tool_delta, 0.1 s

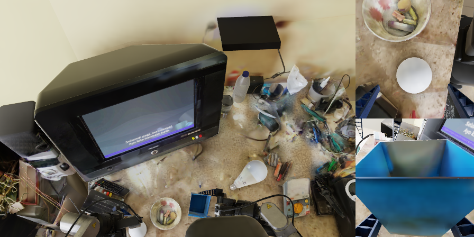R 82 1172 256, -90 38 24, 12 -30 95, 82. L -203 1193 164, 46 88 11, 23 0 -97, 101. Camera 1270, -1 87 49, 100 1 0

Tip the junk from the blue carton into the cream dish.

R490500497501501511495 L500500500500500500501
